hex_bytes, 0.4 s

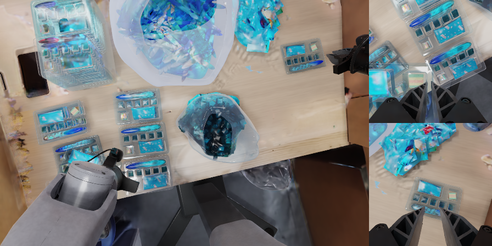R 502 729 256, -23 86 47, 90 -1 44, 20. L -139 698 -101, 0 100 0, 95 0 -32, 5. Camera 889, 6 100 6, 100 -7 0

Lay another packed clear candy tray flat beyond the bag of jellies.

9A93F14D398E86A5ABD35B35AFC6637FB7EECE0FFE
